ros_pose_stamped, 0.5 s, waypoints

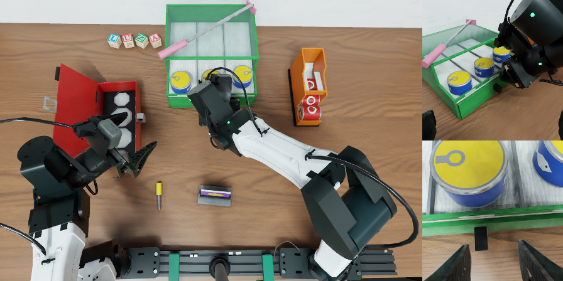R 414 6 100, 68 2 -73, 3 -100 1, 37. L 279 184 232, 70 -69 -21, -70 -71 1, 94. Camera 72 39 785, 32 -2 -95, 0 -100 3
right_pose: {position: {x: 0.4137, y: 0.0057, z: 0.0999}, orientation: {x: -0.930, y: -0.016, z: -0.368, w: 0.002}}
right_gripper: {position: 0.0369}
left_pose: {position: {x: 0.2790, y: 0.1843, z: 0.2316}, orientation: {x: 0.721, y: -0.291, z: 0.581, w: 0.242}}
left_gripper: {position: 0.0935}

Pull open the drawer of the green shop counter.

right_pose: {position: {x: 0.4257, y: 0.0157, z: 0.0559}, orientation: {x: -0.929, y: -0.018, z: -0.369, w: 0.001}}
right_gripper: {position: 0.0358}
left_pose: {position: {x: 0.2804, y: 0.1854, z: 0.2340}, orientation: {x: 0.720, y: -0.291, z: 0.584, w: 0.236}}
left_gripper: {position: 0.0936}
